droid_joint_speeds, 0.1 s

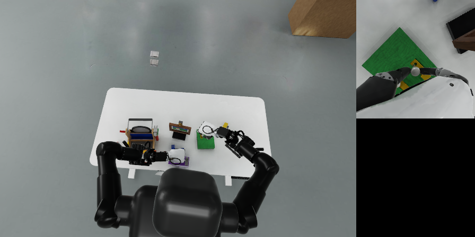R joints 68 -32 -10 67 -109 -2 15, 443 -154 77, -11 16 -98, 63 77 5, 12, tips -19 120 199, -20 160 220, -32 110 174, -53 115 167, -72 125 156. L joints -70 14 24 -87 129 5 6, 283 5 57, -5 4 -100, 4 -100 -4, 25, tips 30 113 189, 33 175 200, 39 126 148, 60 131 142, 82 134 135. Camera 37 5 1247, 41 0 -91, 4 -100 1

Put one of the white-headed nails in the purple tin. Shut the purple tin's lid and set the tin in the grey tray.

[-0.01, 0.00, 0.00, 0.01, 0.00, 0.00, -0.01, 1.00, 0.000, 0.000, 0.000, 0.000, 0.000, 0.000, 0.000, 0.000, 0.000, 0.000, 0.000, 0.000, 0.000, 0.000, 0.000, 0.01, 0.28, 0.10, -0.08, 0.12, 0.19, -0.07, 1.00, 0.000, 0.000, 0.000, 0.000, 0.000, 0.000, 0.000, 0.000, 0.000, 0.000, 0.000, 0.000, 0.000, 0.000, 0.000]
